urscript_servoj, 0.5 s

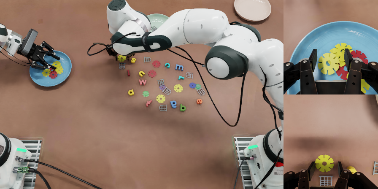R joints 42 65 15 -61 -15 122 58, 479 74 9, -2 0 -100, -1 -100 0, 55. L joints 45 40 -39 -131 -36 136 143, 442 393 29, -17 -77 -62, -98 22 0, 53. Camera -214 -5 1083, 42 -1 -91, -2 -100 0
servoj([0.7290, 1.1259, 0.2671, -1.0583, -0.2672, 2.1349, 1.0051]) # right
rq_move(95) # right
servoj([0.7890, 0.7037, -0.6722, -2.2806, -0.6254, 2.3676, 2.4995]) # left
rq_move(102) # left

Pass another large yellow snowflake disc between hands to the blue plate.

servoj([0.7444, 1.1434, 0.2548, -1.0242, -0.2700, 2.1326, 1.0059]) # right
rq_move(103) # left
